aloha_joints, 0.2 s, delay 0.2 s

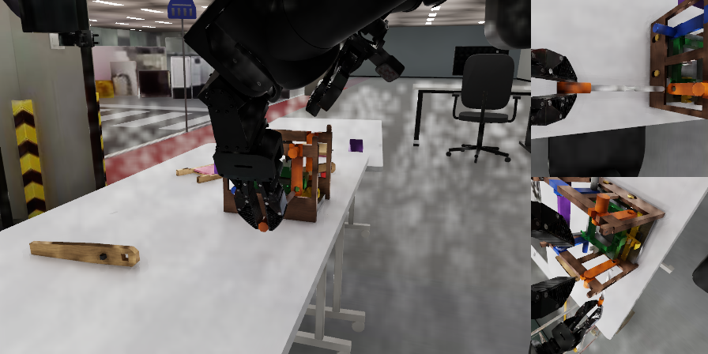R joints -51 -71 75 -134 79 -31 24, 327 -69 215, 32 60 -73, -57 74 36, 42. L joints -33 65 -62 -102 12 16 -51, 355 227 74, -2 -49 -87, -100 3 1, 16. Camera 174 842 318, 27 -92 -27, -96 -28 0
[-0.572, 1.135, -1.087, -1.786, 0.210, 0.287, -0.894, 0.16, -0.883, -1.231, 1.304, -2.343, 1.372, -0.534, 0.424, 0.44]

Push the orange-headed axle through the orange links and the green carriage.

[-0.572, 1.135, -1.087, -1.786, 0.210, 0.287, -0.894, 0.00, -0.960, -1.081, 1.345, -2.320, 1.552, -0.748, 0.365, 0.44]
